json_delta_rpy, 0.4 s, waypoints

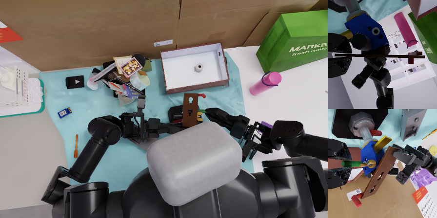R 259 -152 145, 56 79 -25, 48 -7 87, 13. L 200 -62 156, -15 -99 -1, -42 5 90, 5. Camera 139 44 1116, 16 -2 -99, -12 -99 0

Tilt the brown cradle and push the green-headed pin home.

{"right": {"position": {"x": 1.3, "y": -1.6, "z": -0.6}, "rotation": {"roll": 0.4, "pitch": 0.1, "yaw": 1.0}, "grip": 0.00}, "left": {"position": {"x": 0.4, "y": 0.1, "z": -0.2}, "grip": 0.00}}
